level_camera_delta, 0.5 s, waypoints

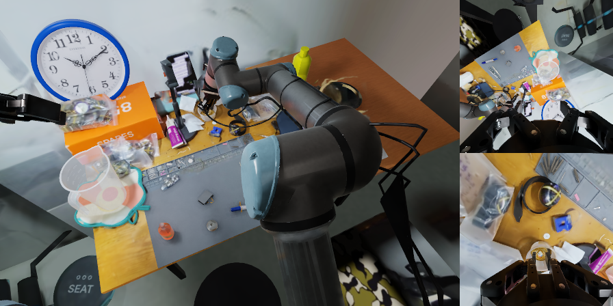R -101 729 695, -25 95 17, -57 -1 -82, 26. L -344 338 306, 4 87 49, -100 1 6, 88. Camera 769, -2 83 56, 100 2 0

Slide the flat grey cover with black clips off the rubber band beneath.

R500414453501500500541
